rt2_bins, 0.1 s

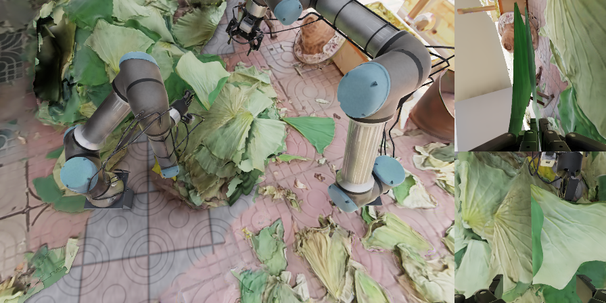R 527 -33 469, -3 32 -95, 43 86 28, 87. L 460 173 280, 86 -47 -18, -3 31 -95, 6. Camera -286 17 1196, 42 0 -91, -1 -100 -1

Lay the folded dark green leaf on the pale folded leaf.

0 128 128 128 128 128 128 1 139 147 138 127 127 134 255
